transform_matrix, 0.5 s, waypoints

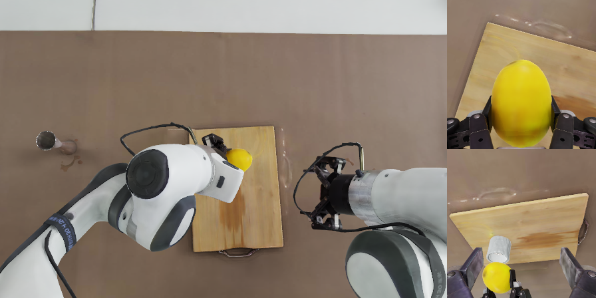R 465 -181 167, 4 38 -92, -99 12 0, 88. L 534 -20 110, 13 -39 -91, -94 -33 0, 60. Camera 462 12 856, 14 -2 -99, 0 -100 2
right matrix: -0.110 -0.993 0.043 0.465 -0.918 0.118 0.378 -0.181 -0.380 0.002 -0.925 0.167; gripper: 0.088
left matrix: 0.302 -0.944 0.133 0.534 -0.861 -0.330 -0.387 -0.020 0.410 0.002 -0.912 0.110; gripper: 0.060

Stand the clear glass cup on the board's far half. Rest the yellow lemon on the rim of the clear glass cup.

right matrix: -0.088 -0.995 0.043 0.460 -0.923 0.098 0.372 -0.194 -0.375 -0.006 -0.927 0.172
left matrix: 0.312 -0.940 0.134 0.544 -0.860 -0.340 -0.380 -0.026 0.403 0.003 -0.915 0.092; gripper: 0.019
